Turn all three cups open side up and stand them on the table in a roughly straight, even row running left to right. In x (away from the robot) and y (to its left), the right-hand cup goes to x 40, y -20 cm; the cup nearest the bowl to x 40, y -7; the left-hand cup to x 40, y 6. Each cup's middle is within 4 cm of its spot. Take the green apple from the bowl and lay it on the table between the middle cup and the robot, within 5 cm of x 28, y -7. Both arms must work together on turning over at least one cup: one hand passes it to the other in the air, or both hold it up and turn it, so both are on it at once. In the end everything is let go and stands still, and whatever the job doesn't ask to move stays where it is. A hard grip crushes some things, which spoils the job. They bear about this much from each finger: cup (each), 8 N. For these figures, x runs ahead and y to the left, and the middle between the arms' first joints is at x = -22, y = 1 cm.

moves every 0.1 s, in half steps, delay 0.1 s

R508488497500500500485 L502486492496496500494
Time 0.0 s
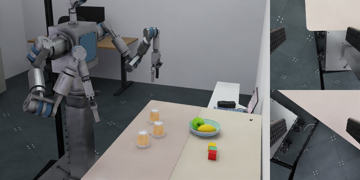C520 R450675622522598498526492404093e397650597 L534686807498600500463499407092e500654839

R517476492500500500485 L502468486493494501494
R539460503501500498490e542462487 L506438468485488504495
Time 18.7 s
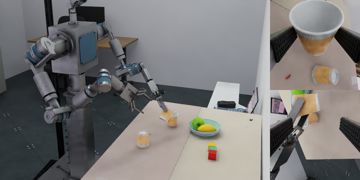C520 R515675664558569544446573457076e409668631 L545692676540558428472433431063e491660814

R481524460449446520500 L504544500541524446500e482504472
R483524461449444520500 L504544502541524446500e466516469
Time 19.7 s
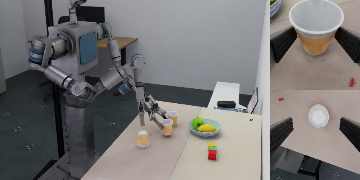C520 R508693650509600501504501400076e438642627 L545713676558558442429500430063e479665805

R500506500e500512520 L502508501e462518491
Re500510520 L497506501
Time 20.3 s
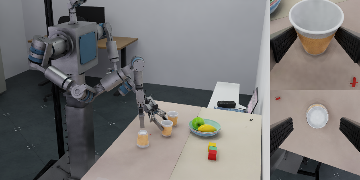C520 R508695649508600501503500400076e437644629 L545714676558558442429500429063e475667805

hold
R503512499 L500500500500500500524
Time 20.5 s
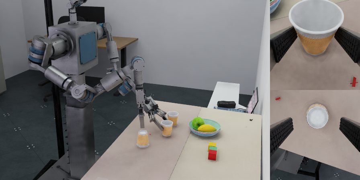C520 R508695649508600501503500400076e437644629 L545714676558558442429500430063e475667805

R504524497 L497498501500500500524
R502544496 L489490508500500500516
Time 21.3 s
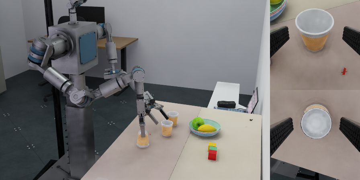C520 R509709648508600501503500400076e434651633 L541706680558557442429500429085e471671807

R500508500 L498460504e494500490
R500504500500500500476 L499460502497498501500e493498488
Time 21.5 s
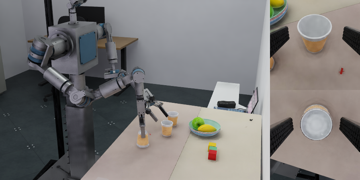C520 R509710648508600501503501400076e433651633 L540701681558557442429500430085e471670807

R500502500500500500476e499508517 L498460499496496505500
R500502500500500500485e500508520 L496460500485492522500
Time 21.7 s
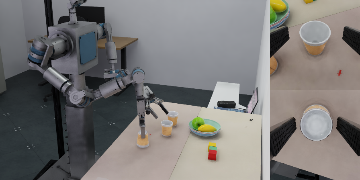C520 R510710648508600501503500400061e433652633 L540697681558557442430499429085e470670806

L492458498475488539500
R500488500 L485462499467482551500
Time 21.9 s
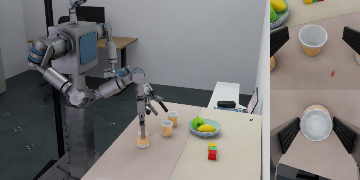C520 R510710648509600500503500400055e433652635 L539692681552560439435482426085e470670804

R500474500 L478464499462478557500e511496505
R500462500513508500500 L477466502461478559500e519498516
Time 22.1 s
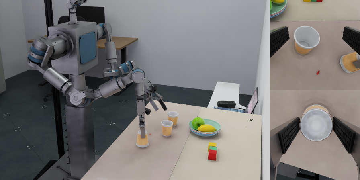C520 R509709648508600500503500400055e434652635 L538688681546561435445463426085e470669804

R501454503528516498500 L477464502462480557500
R501454503546526497500 L478464501461480559500
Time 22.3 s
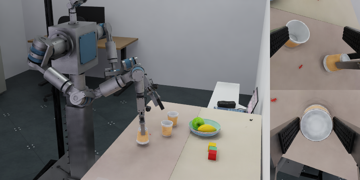C520 R509704649509599508500508400055e434651634 L536684681538560430462441429085e470669805

R501454503558532499500e483506481 L476466500461480559500e492508516
R503454504563536499500e478510485 L473464501461480559500e496512527
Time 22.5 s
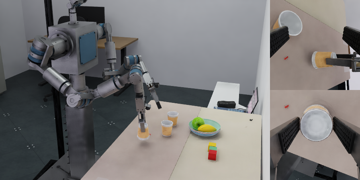C520 R510698649512596525489527404055e433650631 L533681681530557424483424437085e468671805

R505454504565536498500 L477464502462480557500
R507456503563536497500 L476466500463480555500
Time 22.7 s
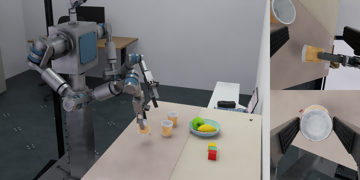C520 R510693650517587546477549416055e430651629 L530677682524552418506415448085e466672807

R511456505563538497500 L475466497467482551500e473514516
R516458508565536498500 L476466495478490534500e500508524
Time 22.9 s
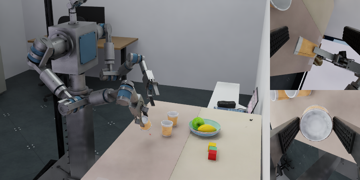C520 R511688650526574562467567434055e427653627 L528673682521544413528412462085e462674807

R521460508565536498500 L477468493489496515500
R527464508563536497500 L486482478497498505500
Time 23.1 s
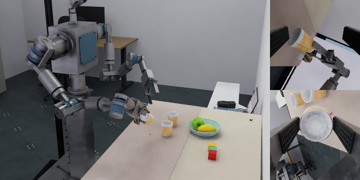C520 R514683651536556574460581458055e423657628 L526669681520540411538413469085e462674809

R531466510563536497500 L494498466e533492505
R531470515561536498500 L500506467e546492520
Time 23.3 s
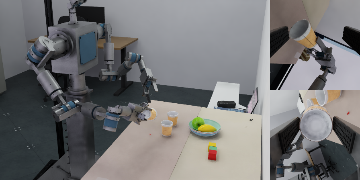C520 R517678652548537580457589485055e419661632 L524667678519540410540413470085e462674808

R530474516559534497500 L507512472
R526490521543522498500 L505506485
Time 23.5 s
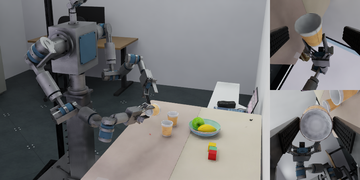C520 R521674654561513578459589518055e415666640 L525669674519540411540413470085e466673809

R522502524527514499500 Le532496526
R511504514511508501500 Le531496528
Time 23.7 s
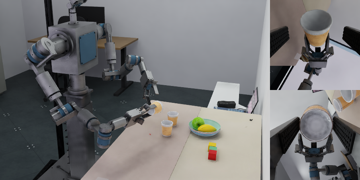C520 R524673656565505576460587529055e414668645 L524669673519540410540413470085e469672810

R500506504 L503502504
R500506500
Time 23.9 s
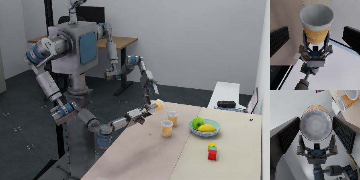C520 R524674657566504575460587530055e413669647 L525669674519540410540413470085e471672812

R500506500
R498504499
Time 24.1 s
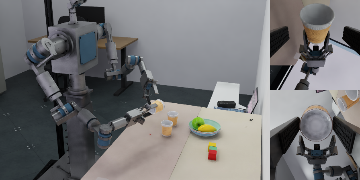C520 R524673657566504575460587530055e413669647 L525669673519540410539413470085e471672812

R498504499
R500504500
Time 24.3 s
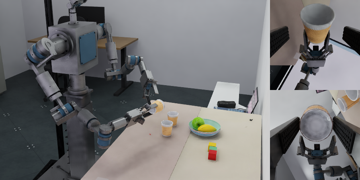C520 R524673657566504575461587530055e413669647 L525669673519540410539413470085e471672812

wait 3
L503504488
L508508477
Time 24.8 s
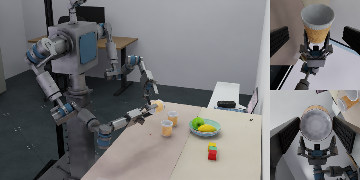C520 R524674657566504575460587530055e413669647 L525670673519540410540413470085e471671811

L512514461e531482495
L516518448e542476491
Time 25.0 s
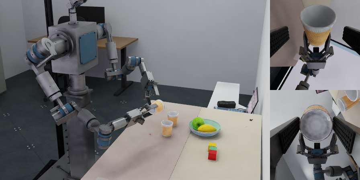C520 R524674657566504575460587530055e413669647 L526670670519540410540413470085e473670810

L512514459
L507508472
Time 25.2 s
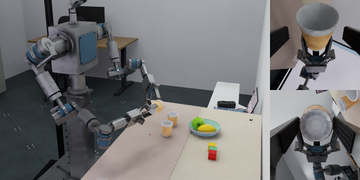C520 R524674657566504575460587530055e413669647 L528674664519541411540413469085e476668809

L505506480e525486503
L502504486e531486510
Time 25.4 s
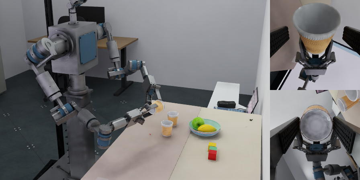C520 R524674657566504575460587530055e413669647 L528673662519540410540413470085e478667808

L504502491
L503502495
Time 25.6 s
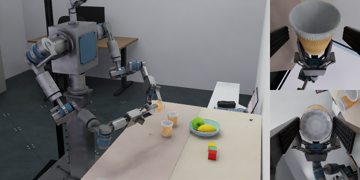C520 R524674657566504575460587530055e413669647 L528674661519540410539413470085e480666808

L502502496500500500477
L501502498500500500477e523490513
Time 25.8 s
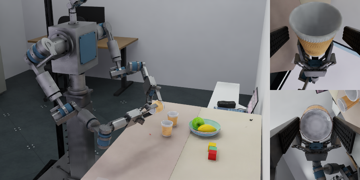C520 R524674657566504575460587530055e413669647 L529674660519540410539413470081e481665808

L501500498500500500485e522492515
hold
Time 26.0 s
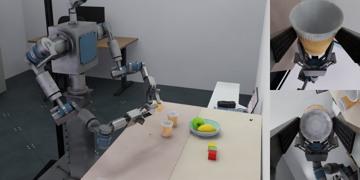C520 R524674656566504575461587531055e413669647 L528674660519540410540413470063e483664809

hold
hold
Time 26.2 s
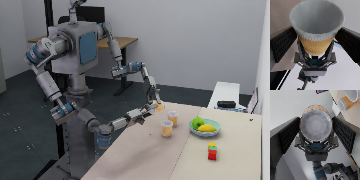C520 R524674656566504575461587531055e413669647 L528674660519540410540413470063e484664810

R498500499500500500523
R498500499500500500523
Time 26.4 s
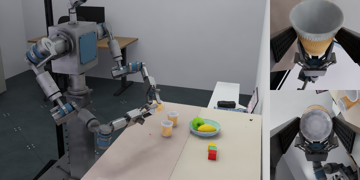C520 R524674657566504575460587531062e413669647 L528674660519540410540413470063e484664810

R492500489500500500515 L505504498
R484500482 L512506497500502496500
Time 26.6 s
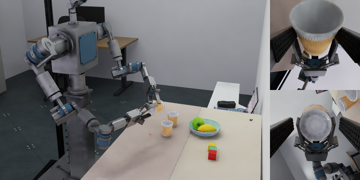C520 R524674656566504575460587530076e413669646 L528675660519540410539413470063e484664810

R480498477 L511512476508512479500e539468496
R478498476498498499500 L505518456513520464500e550450477
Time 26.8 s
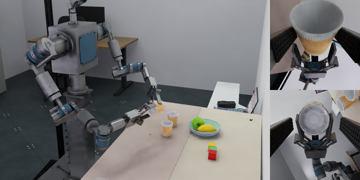C520 R522674655566504575460587530076e413669645 L530676658519540410535412468063e486662809

R477500474483494494500 L505520452517528450500
R477500474468490489500 L503520451521534441500
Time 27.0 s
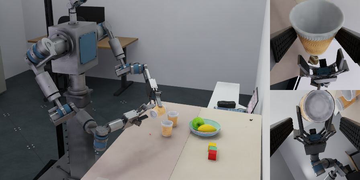C520 R519674652565506576461588527076e412669643 L531678654517543411517410460063e492656807

R477498474452486484500 L505526456522534440500e525446452
R478500472440482483500 L505534462522534440500e504462449
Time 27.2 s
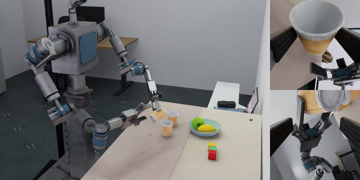C520 R517674649562513577465593512076e412668639 L531681649516546413489413452063e496649803

R480496468436482481500 L500544471524532440500
R481494469434480480500 L499546478522532440500
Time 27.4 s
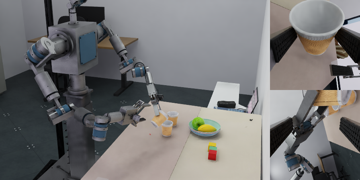C520 R514673646558531576474595481076e413665633 L531688644516552416457427447063e497644797

R483494470434480480500 L500550487522534440500
R484490468437482479500 L502550492524534440500e482496472
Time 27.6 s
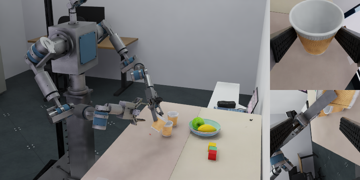C520 R513673643555542572482591462076e413664630 L531692643518554418440440448063e498642794

R487486467437482479500 L500552496524534440500e473510474
R488488470436480481500 L495556497520534443500
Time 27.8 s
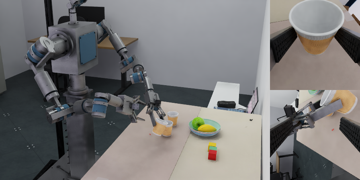C520 R511672640554554564492579440076e413663626 L531696642520556420420461453063e496641791

R489486471438482482500 L498556499518530449500
R490484469441484483500 L500554500514522460500
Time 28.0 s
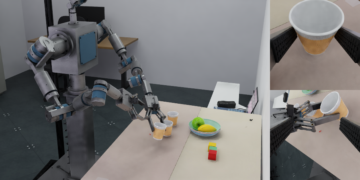C520 R510670637554564554503562422076e413661623 L532703642522558422409484462063e494642789

R491486472459488488500 L496544498508512479500
R491488476475494493500 L498534499503504493500
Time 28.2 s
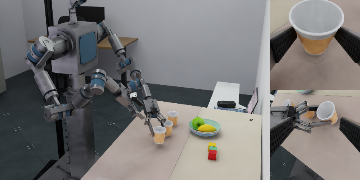C520 R509668634556571543511545412076e413661621 L532709642524559423405497468063e492643788

R495494487488498497500 L498524499e468522489
L498518499e465526490
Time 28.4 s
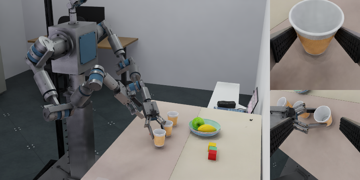C520 R508668631557573539514538409076e412660620 L532712642525559423405500469063e489644786

L496516498
L498510499
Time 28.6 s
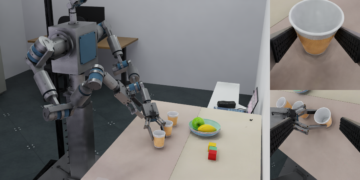C520 R508667631557573538514537408076e412660619 L531714642525559423405500469063e486647786

hold
Le490508498
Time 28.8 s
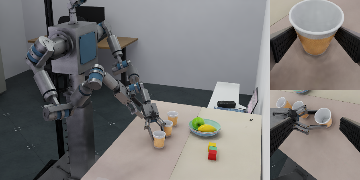C520 R508667631557573538514537408076e412660619 L531714642525559423405500469063e486647785

Le490508498
hold
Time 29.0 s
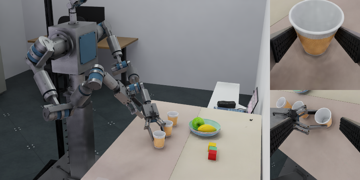C520 R508667631557573538514537408076e412660619 L531714642525559423405500470063e485647785

hold
hold
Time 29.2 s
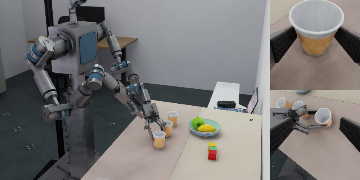C520 R508667631557573538514537408076e412660619 L531714642525559423405500470063e485648785

L499498502500498500523
L499498502500500500523
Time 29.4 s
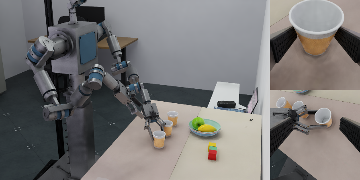C520 R508667631557573538514537408076e412660619 L531715642525559423405500469070e484648785

L496486509500500500515
L495470520
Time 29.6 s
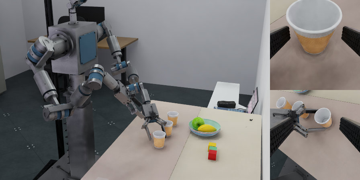C520 R508667631557573538514537408076e412660619 L531713642525559423405499469084e485649787

L493440528
L491412533e507522537
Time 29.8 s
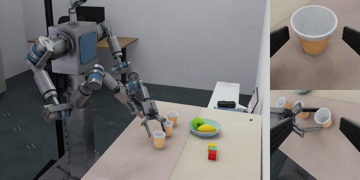C520 R508667631557573538514537408076e412660619 L530709644525559423405500469084e486650789

L518410546500498500509e514514535
L542414555499496502509
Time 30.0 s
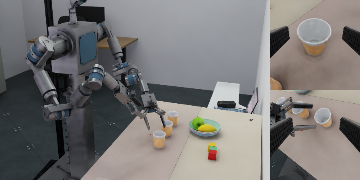C520 R508667631557573538514537408076e412660619 L530699648525559423405500469085e488652793

L571446569503486504507
L592474581503476504500
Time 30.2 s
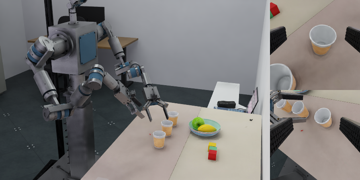C520 R508667631557573538514537408076e412660619 L535691654526559424406499466091e491652798

L599490585502468505500
L599496585504462506500
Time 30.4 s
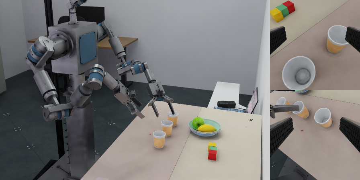C520 R508667631557573538514537408076e412660619 L546689663533560427410497457092e493652801

L598500582504462506500
L598502582504462506500
